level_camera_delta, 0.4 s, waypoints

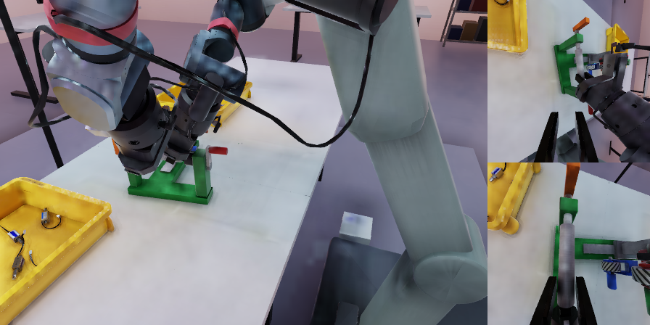R -175 416 678, -45 86 22, 19 -15 97, 24. L -171 322 537, -3 79 61, 30 -58 76, 21. Camera 538, 0 54 84, 100 1 0

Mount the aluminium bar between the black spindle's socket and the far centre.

R504500498500500500476 L500500500500500500499
